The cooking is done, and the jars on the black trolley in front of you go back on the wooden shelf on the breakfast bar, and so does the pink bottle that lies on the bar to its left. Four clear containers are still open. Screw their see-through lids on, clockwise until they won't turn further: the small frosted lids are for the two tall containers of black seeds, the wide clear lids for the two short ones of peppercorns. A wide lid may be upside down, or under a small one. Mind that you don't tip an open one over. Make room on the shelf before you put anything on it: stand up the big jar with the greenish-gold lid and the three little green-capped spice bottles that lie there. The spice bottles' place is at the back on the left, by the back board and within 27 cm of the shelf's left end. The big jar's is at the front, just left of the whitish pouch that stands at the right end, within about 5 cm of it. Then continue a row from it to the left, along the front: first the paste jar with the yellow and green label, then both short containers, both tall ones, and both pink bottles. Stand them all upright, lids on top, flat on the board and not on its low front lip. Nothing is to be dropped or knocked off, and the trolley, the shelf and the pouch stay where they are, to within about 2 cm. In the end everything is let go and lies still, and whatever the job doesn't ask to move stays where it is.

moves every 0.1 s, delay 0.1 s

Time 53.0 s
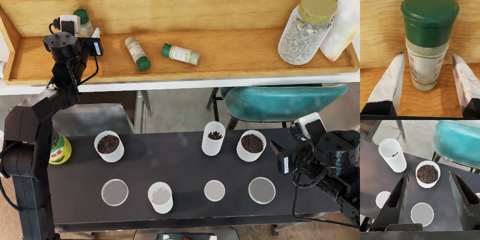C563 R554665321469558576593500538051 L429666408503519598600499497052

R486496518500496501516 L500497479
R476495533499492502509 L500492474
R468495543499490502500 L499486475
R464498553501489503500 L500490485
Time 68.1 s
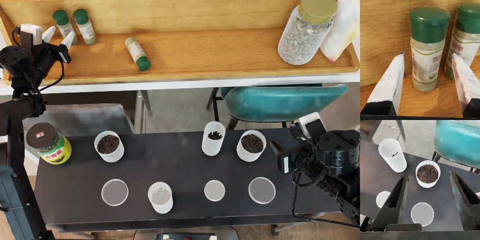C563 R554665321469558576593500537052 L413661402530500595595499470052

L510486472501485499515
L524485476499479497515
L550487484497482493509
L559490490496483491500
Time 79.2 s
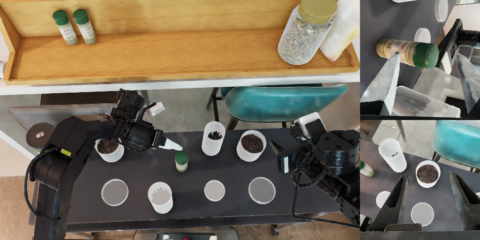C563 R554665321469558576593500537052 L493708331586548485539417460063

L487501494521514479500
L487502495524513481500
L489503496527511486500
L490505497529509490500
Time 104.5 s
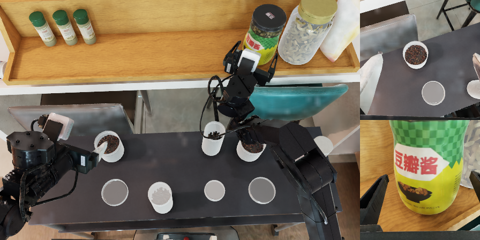C563 R548662385544491589590500456100 L440664322524558578595500470100

R489500469497495498500
R493500470493492496500
R500498469491491495500
R503498469491491495500
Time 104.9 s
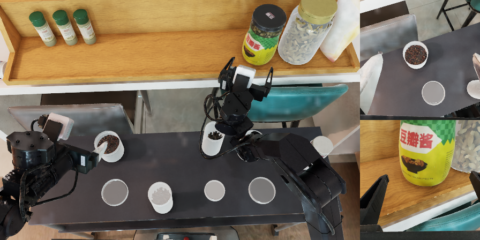C563 R544665374537496593593493463100 L440664322524558578595500470100

R505506466488491493500
R507514465485491491500
R509527461480490488500
R510536458476488487500
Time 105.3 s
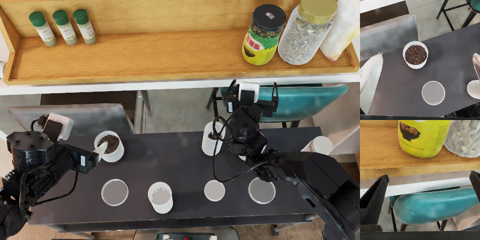C563 R545671361525512596595476479100 L440664322524558578595500470100

R511543456472487486500
R512544457470488487500
R512544457469488489500
R512543457468488490500
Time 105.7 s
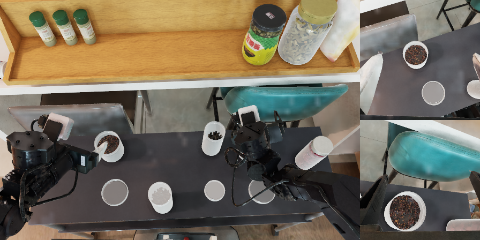C563 R548690344512548587590457511100 L440664322524558578595500470100

R514542457466489492500
R515540458465490493500
R515535459465491496500
R515534459464492499500
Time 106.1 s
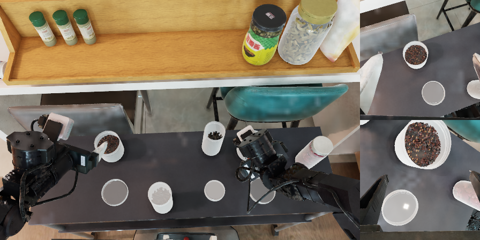C563 R552708325505584554581465547100 L440664322524558578595500470100

R515531463466495500500
R515528467469498500500
R511521476477499500500
R508516483483500500500
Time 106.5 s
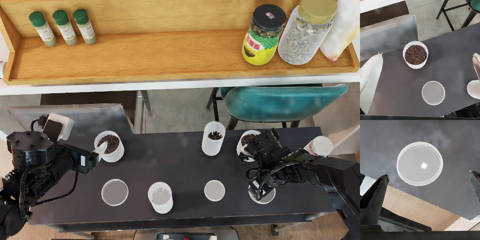C563 R557719309501599512577492563100 L440664322524558578595500470100

R503508493492500500500
R502503500
R500500503
R500499503
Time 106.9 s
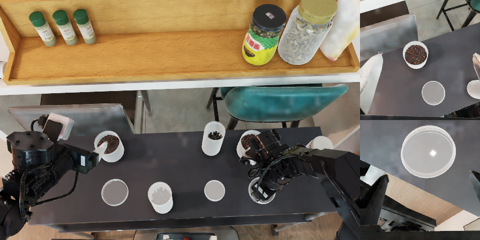C563 R558722305501600501577499563100 L440664322524558578595500470100

R500499502
hold
hold
R500510502
R500520503
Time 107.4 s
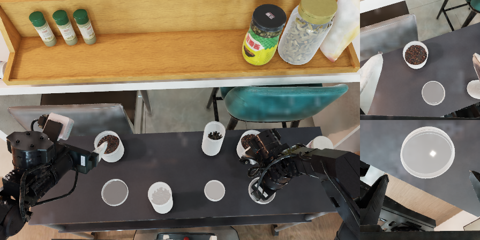C563 R558722306500600502577499563100 L440664322524558578595500470100

R502525501
R503524499
R502521499
R502519499
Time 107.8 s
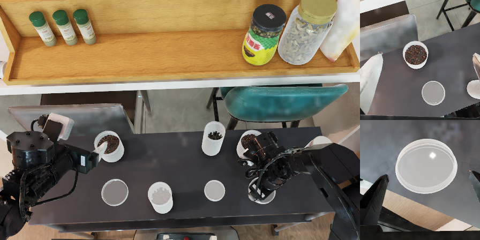C563 R558730307500600502577499563100 L440664322524558578595500470100

R501512499500499500460
R501505499500500500460
R501501499500500500460
R501500499500500500460
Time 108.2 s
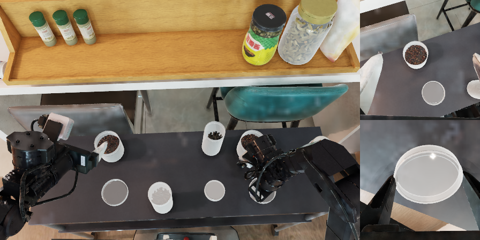C563 R558734307500600502577499564078 L440664322524558578595500470100

R500500499500500500460
R500500499500500500460
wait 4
R500491500
R500483500
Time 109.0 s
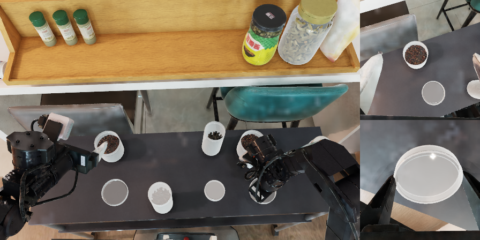C563 R559734307500600501577499564078 L440664322524558578595500470100

R493477501500493500490
R486475503500486500490
R468477502499479499490
R454479502498475499490
